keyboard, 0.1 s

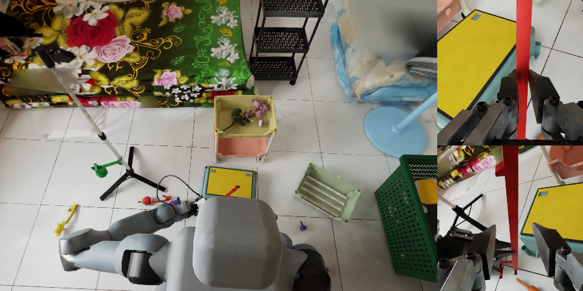R 96 1255 350, -58 40 71, 78 53 34, 38. L 21 1343 361, 77 53 34, 39 3 -92, 12. Camera 1535, 2 89 45, 100 -2 0

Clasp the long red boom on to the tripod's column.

R> a3 f3 w4 x1 L> x12
